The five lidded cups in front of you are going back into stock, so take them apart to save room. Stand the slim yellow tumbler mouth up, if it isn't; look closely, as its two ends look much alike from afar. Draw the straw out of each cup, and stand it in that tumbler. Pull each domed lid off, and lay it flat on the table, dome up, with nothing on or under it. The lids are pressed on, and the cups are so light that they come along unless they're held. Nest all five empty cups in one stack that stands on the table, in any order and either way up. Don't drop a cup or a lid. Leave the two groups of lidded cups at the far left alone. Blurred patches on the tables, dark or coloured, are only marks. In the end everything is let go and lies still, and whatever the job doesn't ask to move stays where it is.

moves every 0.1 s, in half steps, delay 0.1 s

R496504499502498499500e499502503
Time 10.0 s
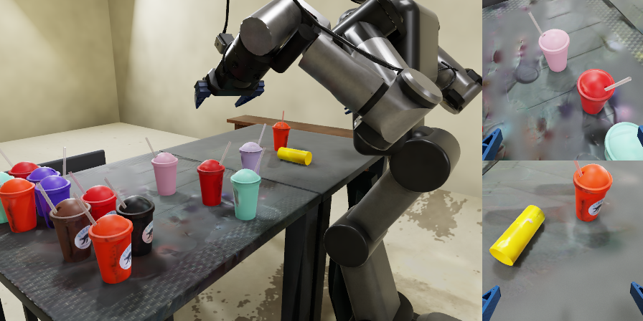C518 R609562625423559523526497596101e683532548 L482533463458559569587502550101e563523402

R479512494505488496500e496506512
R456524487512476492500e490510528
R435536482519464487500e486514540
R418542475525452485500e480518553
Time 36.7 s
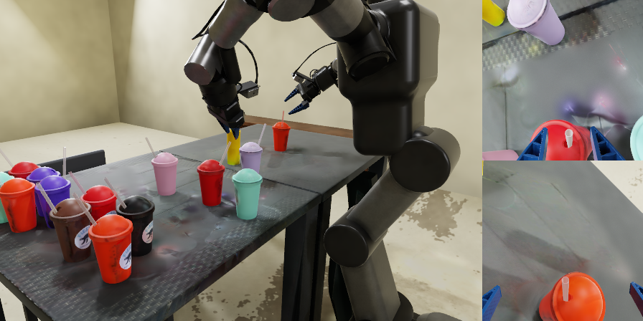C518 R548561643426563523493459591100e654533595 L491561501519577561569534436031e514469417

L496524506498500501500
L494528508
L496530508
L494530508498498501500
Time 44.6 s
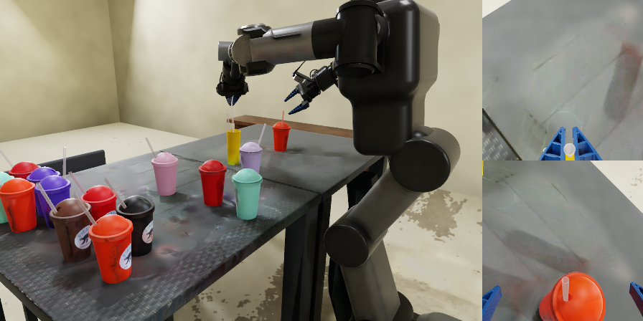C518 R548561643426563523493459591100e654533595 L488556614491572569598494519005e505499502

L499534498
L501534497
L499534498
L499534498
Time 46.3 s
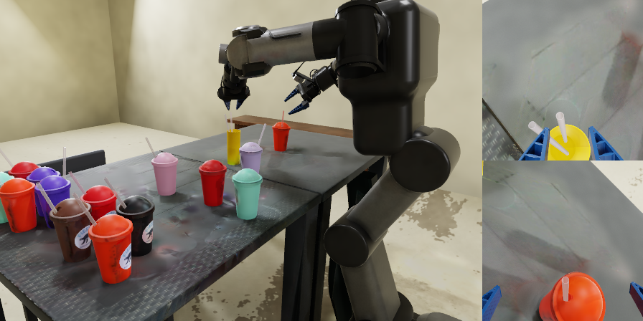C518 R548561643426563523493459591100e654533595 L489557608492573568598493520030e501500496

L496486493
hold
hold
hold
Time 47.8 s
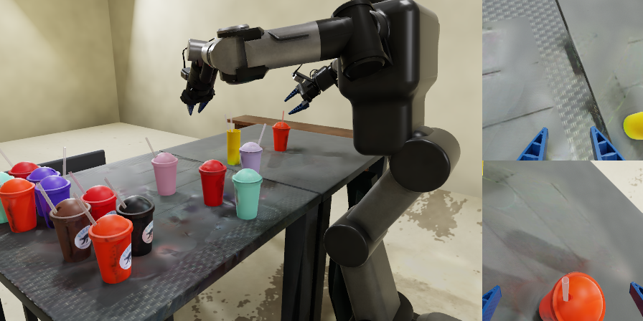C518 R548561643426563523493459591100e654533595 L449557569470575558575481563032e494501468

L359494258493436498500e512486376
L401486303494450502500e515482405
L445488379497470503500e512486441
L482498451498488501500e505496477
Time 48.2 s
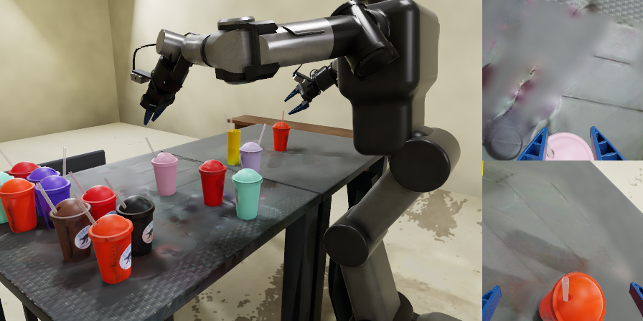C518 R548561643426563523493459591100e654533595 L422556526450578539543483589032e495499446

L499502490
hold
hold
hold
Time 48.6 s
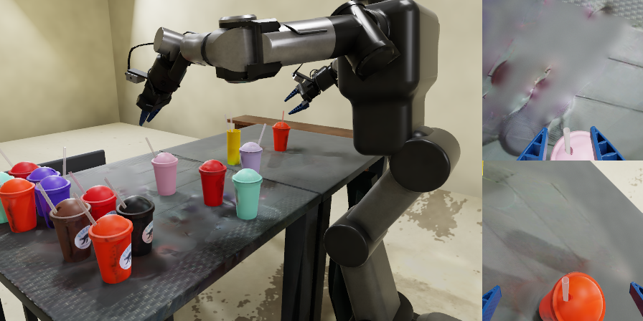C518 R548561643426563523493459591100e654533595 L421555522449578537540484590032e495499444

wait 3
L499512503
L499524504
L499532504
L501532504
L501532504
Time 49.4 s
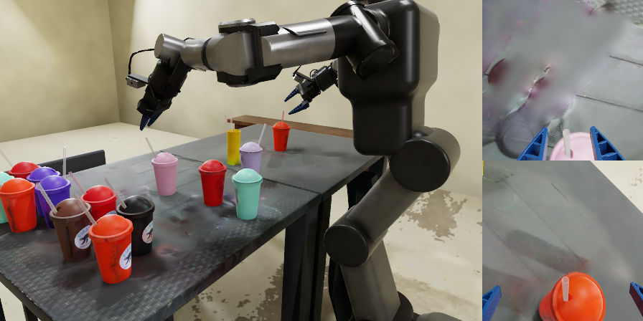C518 R548561643426563523493459591100e654533595 L421560523449578537540484590032e496501445

L499532504
L499532503
L499530503
L499530504
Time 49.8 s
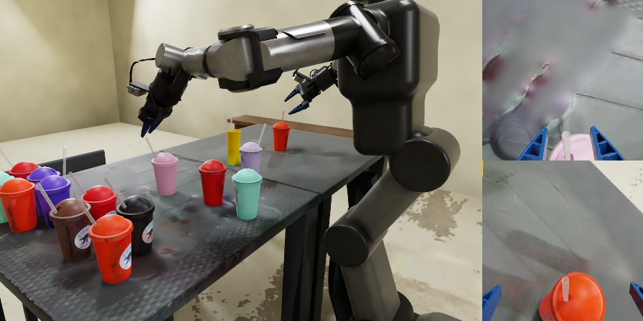C518 R548561643426563523493459591100e654533595 L421566524449578537540484590032e496504446

L499532504
L501532504
L501532502
L501518502501500502468
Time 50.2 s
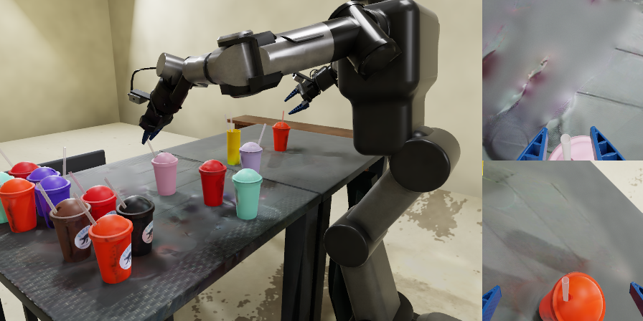C518 R548561643426563523493459591100e654533595 L421572525449578537540484590032e496506447

L500508500501500502468
L500500500500502500481
L497500499500500500495
L497500499500498500495
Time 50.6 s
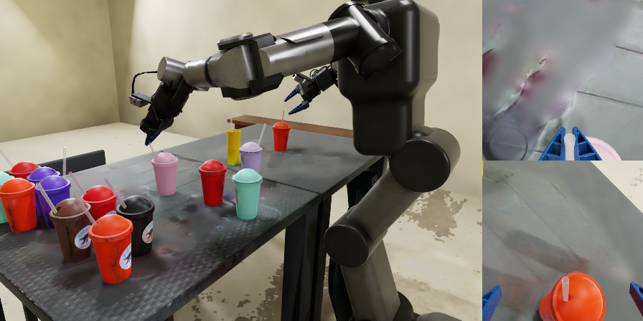C518 R548561643426563523493459591100e654533595 L421573525449577537541484590005e496507448

L499500498500500500495
L492476501
L481450500
L466420501
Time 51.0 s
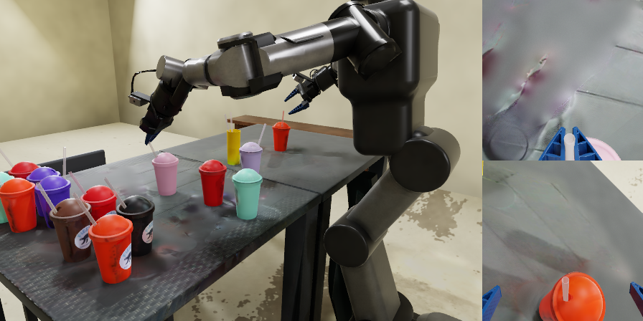C518 R548561643426563523493459591100e654533595 L421571525449578537541484590005e496506448

L463408502
L461404502
L461404502
L463404502
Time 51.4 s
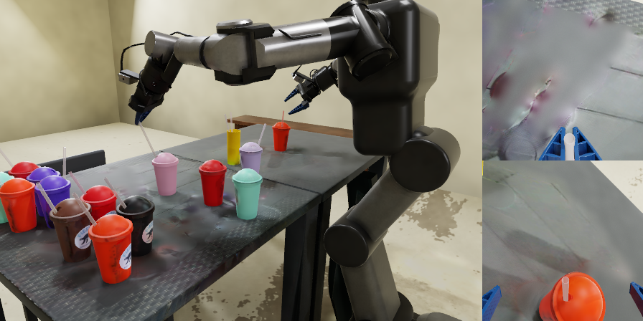C518 R548561643426563523493459591100e654533595 L414554525449578537541484590005e494499452

L466404505
L482420508
L494434508
L499466504
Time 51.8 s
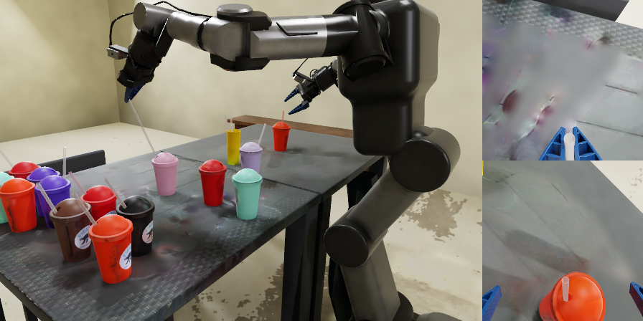C518 R548561643426563523493459591100e654533595 L408538525449578536540484590006e492492457

L499486503
hold
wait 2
L518490549503512503495e499498515
L577468675508542510495e499496555
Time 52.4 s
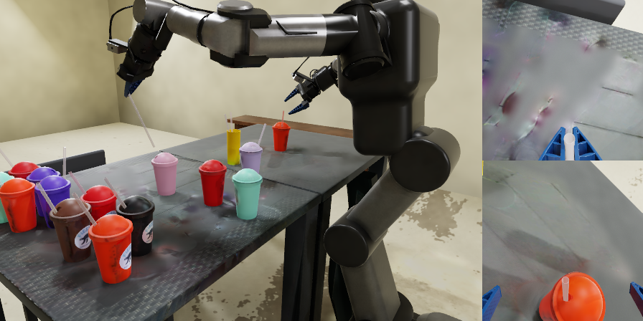C518 R548561643426563523493459591100e654533595 L409534527449577538541484590006e492490460

L672436816515578520495e503488604
L636450727513556513495e504490577
L689440726512564517495e514482586
L774428759513584525495e528470611
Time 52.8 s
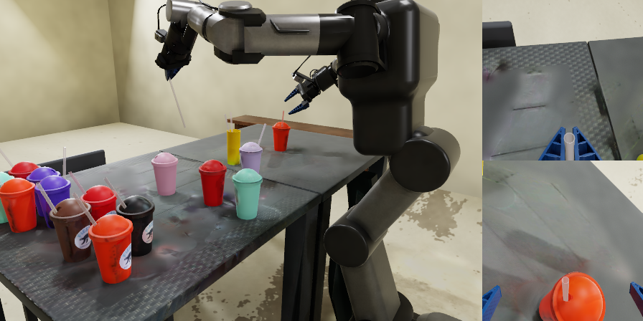C518 R548561643426563523493459591100e654533595 L435525572462569562574484565006e493489474

L728442698512566517495e524476585
L685462618507548515495e525478561
L650478583503538514495e523482549
L615480561503528508495e516488537
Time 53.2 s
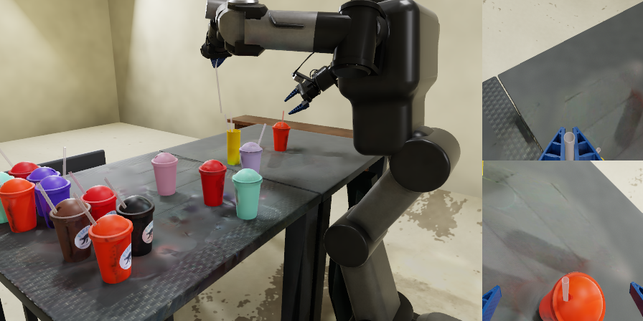C518 R548561643426563523493459591100e654533595 L479515608485561578596491526006e497485489

L518496509
hold
hold
hold
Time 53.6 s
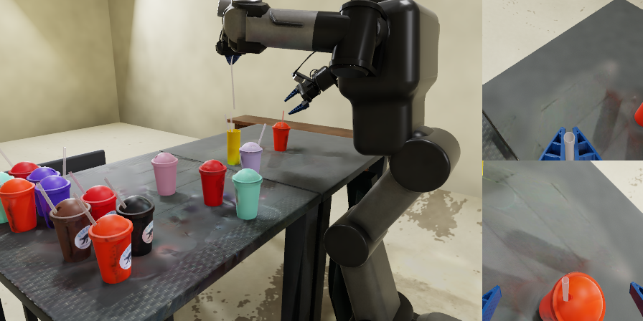C518 R548561643426563523493459591100e654533595 L487513612489560579598493519006e499483493

hold
R500502500500500500460 L500512500
R498504501500500500460 L500524500
R497506503500500500460 L498532501
R497506503500500500463 L500532500
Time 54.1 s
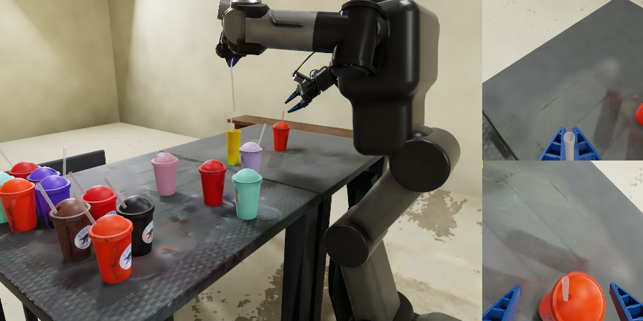C518 R548561644426564523493459591063e654533595 L487516612489560579598493519006e499484492

R494506502500500500476 L503532501
R494506502500500500489 L503532501
R496506501 L503532501
R496504501 L503522501
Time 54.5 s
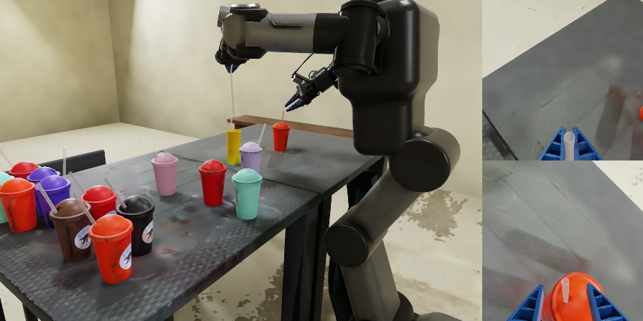C518 R547562644426564523493459591033e654534595 L487522612489560579598493519006e498487492

R496504501 L503522501
R496504501 L503526501
R496506501 L504534501
R496506501 L504532501
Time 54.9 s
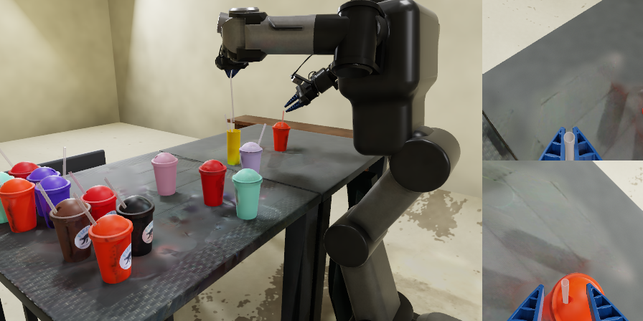C518 R547563644426564523493459591033e653534595 L487527612489560579598493519006e498490491

R494506502 L503532501
R495506504 L503532501
R496506501 L503532501
R496504501 L503522503
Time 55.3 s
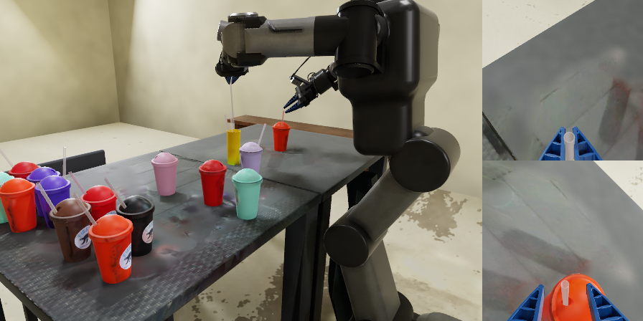C518 R546564645426564523493459591033e652534595 L487533612489560579598493519006e498493491

R496504501 L503522503
R496504501 L503526501
R496506501 L502534499
R494506502 L503532501
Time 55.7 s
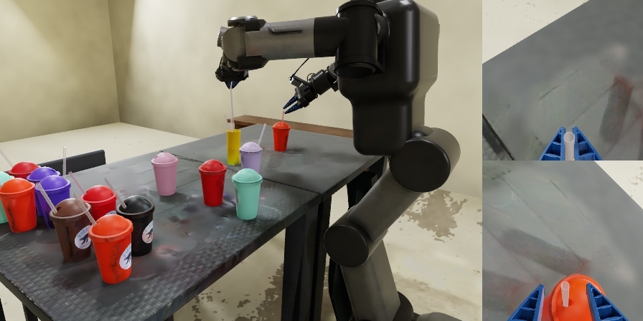C518 R546565645426564523493459591033e652535595 L487538612489560579598493519006e498495491

R494506502 L503532501
R496506501499500498500 L501532502
R496506501 L503532501
R496504501 L503522501
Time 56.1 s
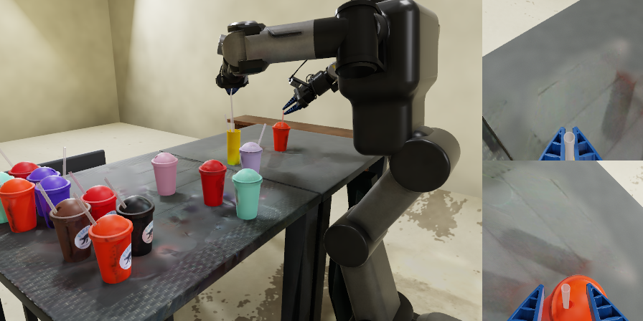C518 R545566646427564523493459591033e651535595 L487544612489560579598493519006e499498491

R497504503 L500522500
R497506503 L501526502
R496506501 L502534499
R496506501 L503532501
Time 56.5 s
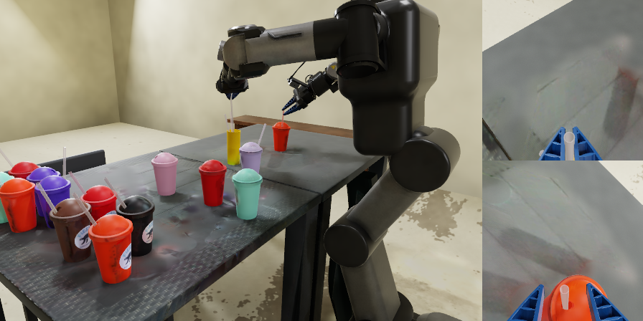C518 R545567646427564523493459591033e650535596 L487549612489560579598493519006e499501491

R494504502 L501532502
R494506502 L501532502
R496506501 L502532499
R498504501 L502522499
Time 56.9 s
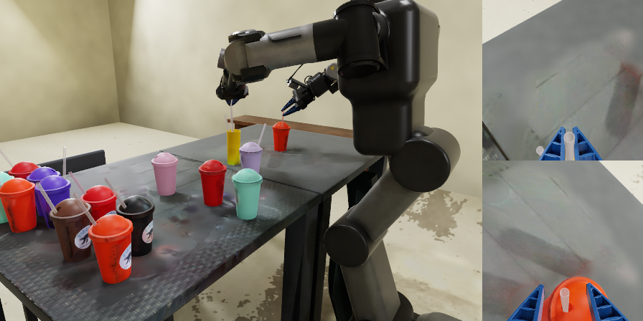C518 R544568646427564523493459591033e649535596 L487555612489560579598493519006e500504491

R496504501 L503522501
R494506502 L501526502
R494506502 L502534499
R496506501 L500532500
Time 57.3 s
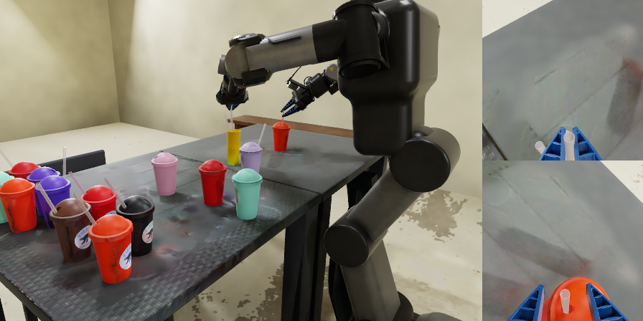C518 R543569647427564523493459591033e649536595 L487560612489560579598493519006e500507492

R496504501 L501532502
R496506501 L503532501
R494506502 L503532501
R496504501 L503522501
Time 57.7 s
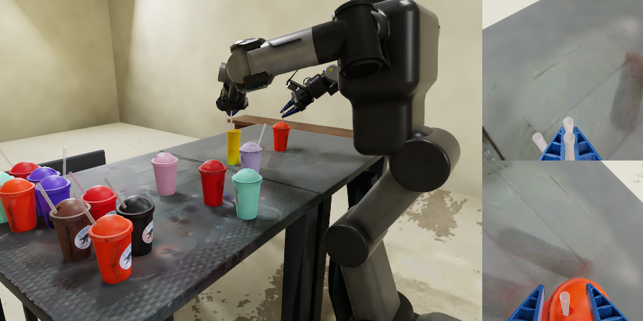C518 R543570647427564523493459591033e648536595 L487566612489560579598493519006e502509492

R498502501502500499467 L502510499500500500519
R498500501502500499467 L502504499500500500519
R497500497500500500481 L501502502500500500515
R497500497498500501495
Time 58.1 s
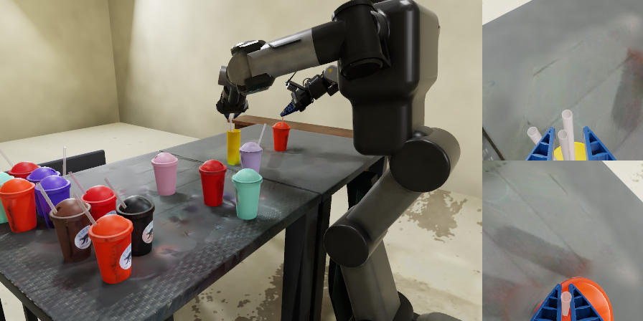C518 R543571648427564524493459591006e648536595 L487568612489560579598493519022e502511492

R499500498500500500495
L503500501
hold
R500474487 L503482497
